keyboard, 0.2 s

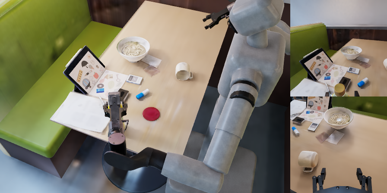R 350 831 1293, -82 57 0, 1 2 100, 71. L -127 847 701, -12 25 96, 99 2 12, 60. Camera 1090, 0 75 66, 100 0 0

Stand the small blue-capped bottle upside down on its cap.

L> d9 r20 w11 k6 e4 j2
